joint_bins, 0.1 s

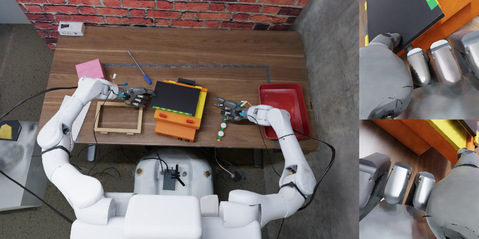R joints -40 -61 -22 -93 101 -59 -21, 534 -212 92, 37 91 -18, 6 17 98, 61, tips -26 -121 250, -25 -196 252, -3 -137 150, 18 -140 143, 34 -152 127. L joints -2 51 69 -76 -88 61 0, 560 95 112, -5 -100 -8, -4 8 -100, 5, tips -39 159 232, -40 170 232, -19 146 142, 0 150 132, 19 159 122. Camera 29 -29 1306, 32 0 -95, 3 -100 1

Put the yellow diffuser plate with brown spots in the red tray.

128 128 128 128 128 128 128 169 128 128 128 128 128 128 128 128 128 128 128 128 128 128 128 127 130 126 125 125 131 131 0 128 128 128 128 128 128 128 128 128 128 128 128 128 128 128
